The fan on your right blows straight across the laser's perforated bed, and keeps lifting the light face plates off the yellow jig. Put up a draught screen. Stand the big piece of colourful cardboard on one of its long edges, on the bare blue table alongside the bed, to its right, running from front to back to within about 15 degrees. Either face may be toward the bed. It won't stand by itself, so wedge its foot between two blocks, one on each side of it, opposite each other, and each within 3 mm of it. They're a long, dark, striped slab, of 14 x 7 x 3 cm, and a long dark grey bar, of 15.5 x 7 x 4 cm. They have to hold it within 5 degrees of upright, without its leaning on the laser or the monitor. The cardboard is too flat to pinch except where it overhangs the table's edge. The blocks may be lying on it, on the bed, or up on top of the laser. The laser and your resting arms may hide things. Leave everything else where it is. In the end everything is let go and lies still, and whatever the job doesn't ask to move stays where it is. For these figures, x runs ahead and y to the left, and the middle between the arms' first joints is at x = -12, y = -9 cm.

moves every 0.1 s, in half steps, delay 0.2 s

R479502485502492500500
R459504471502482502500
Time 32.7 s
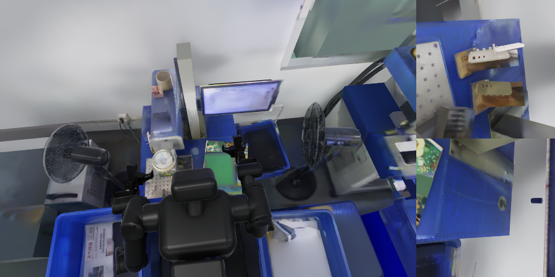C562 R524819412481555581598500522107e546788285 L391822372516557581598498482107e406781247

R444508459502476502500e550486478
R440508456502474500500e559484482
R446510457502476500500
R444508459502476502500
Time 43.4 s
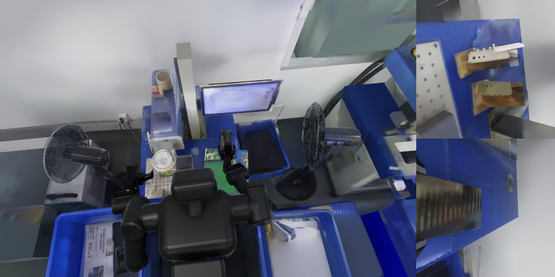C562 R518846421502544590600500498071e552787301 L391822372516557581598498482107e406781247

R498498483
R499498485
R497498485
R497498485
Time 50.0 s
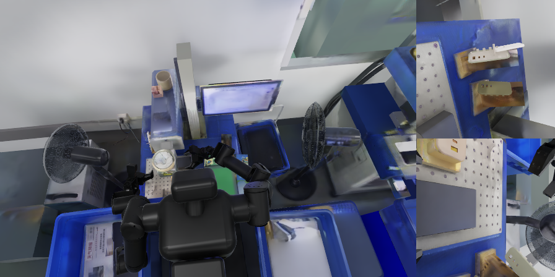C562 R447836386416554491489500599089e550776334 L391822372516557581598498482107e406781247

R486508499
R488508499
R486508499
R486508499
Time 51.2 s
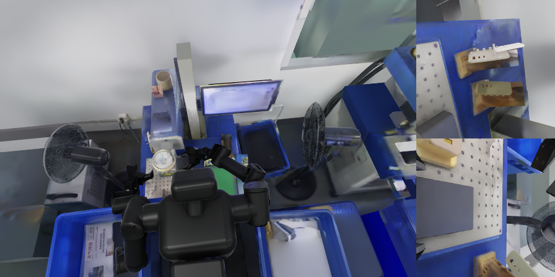C562 R442840385416554491489500599074e545776334 L391822372516557581598498482107e406781247

R500500498500500500460
R500500500498500500460
hold
hold
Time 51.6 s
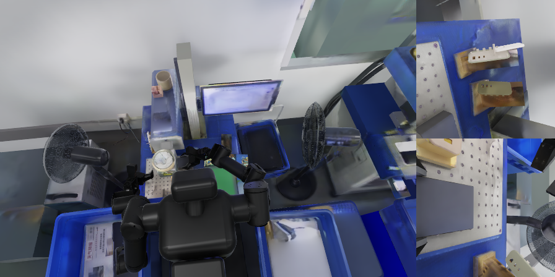C562 R442840385416554491489500599068e546776334 L391822372516557581598498482107e406781247

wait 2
R516484503500506500490
R532466505500512500490
R545464510502526502490
R544468512502534502490
R548476505500536502490
R548478506500538502490
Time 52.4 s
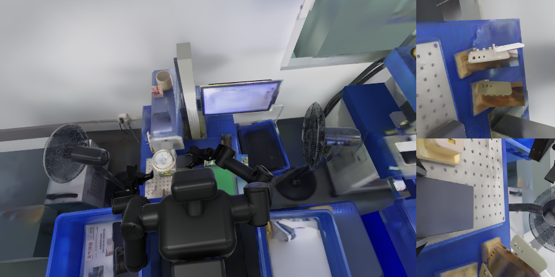C562 R448836387417555499499500600068e553776331 L391822372516557581598498482107e406781247

R547476508501538504490
R548476506501538504490
R550476507500538502490
R550476507500538502490
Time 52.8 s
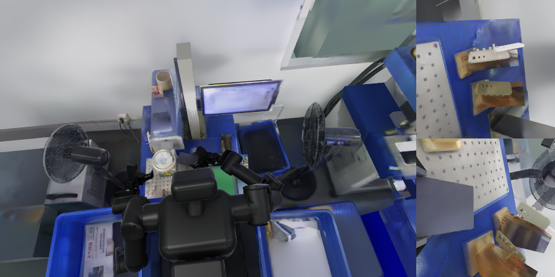C562 R460834388421556525530501595068e565778319 L391822372516557581598498482107e406781247

R546478512502538502490
R546482514502538502490
R543484518502538502490
R540486521502538502490
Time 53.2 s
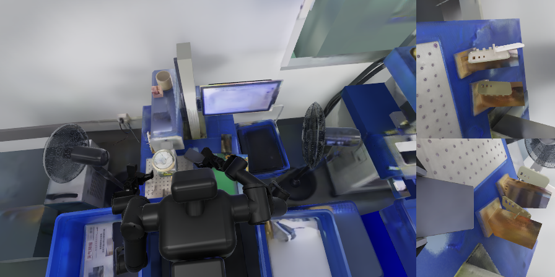C562 R471831390431556545556501583068e569779309 L391822372516557581598498482107e406781247

R535488528502538502490e473520455
R534490532502540502490e464522459
R531494538503540503490
R528498539503538503490
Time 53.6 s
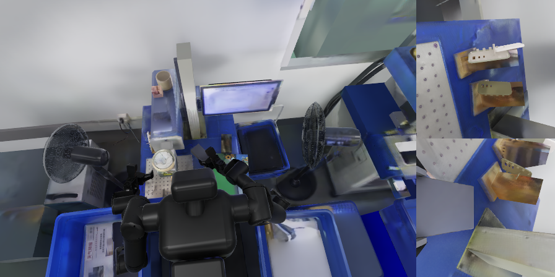C562 R480831395447557563576500565068e566782301 L391822372516557581598498482107e406781247

R526504547502540502490
R525504553503540503490
R523504554504540501490
R521506554504540501490
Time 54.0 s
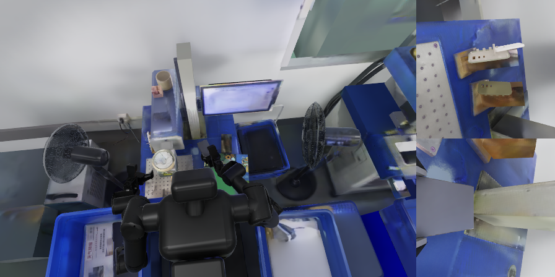C562 R486832403466556575591500541068e557786296 L391822372516557581598498482107e406781247

R520504558503540503490
R522504558503540503490e453504535
R519506553504530501490e476498546
R512506548504518499490
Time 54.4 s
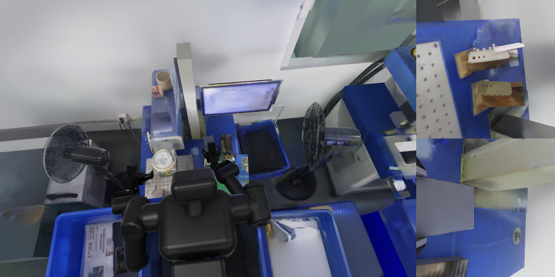C562 R490836411486556582599500517068e545789297 L391822372516557581598498482107e406781247

R508504539504512501490
R507502532504510501490e500494535
R509496525504508501490e515492534
R504496519
